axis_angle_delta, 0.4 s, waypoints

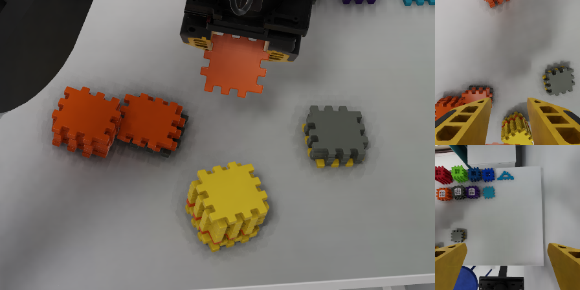R 276 -352 301, 46 1 -89, 0 -100 -2, 94. L 278 -8 95, 15 -14 -98, -30 -95 9, 40. Camera -247 215 721, 54 -24 -81, -15 -97 19

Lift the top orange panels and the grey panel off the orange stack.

right position: 0.0 0.0 0.0
left position: 3.4 -0.2 -5.6; rotation: 0.45 -0.89 0.08 7.6; gripper: 3.9
